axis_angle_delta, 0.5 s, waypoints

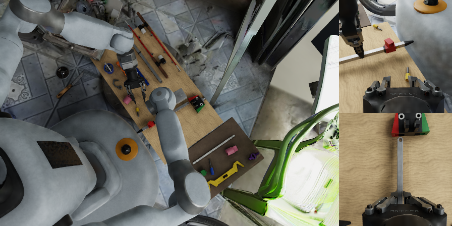R 422 30 189, 5 0 -100, -7 -100 -1, 12. L 356 151 206, -24 -66 -71, -93 37 -3, 39. Camera 279 -181 1424, 13 17 -98, 81 -58 0

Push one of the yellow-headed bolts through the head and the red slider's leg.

right position: 0.5 -0.2 -1.0; rotation: -0.54 -0.76 -0.35 0.5; gripper: 0.0
left position: -1.2 1.2 -1.2; rotation: -0.06 0.30 -0.95 4.8; gripper: 4.0
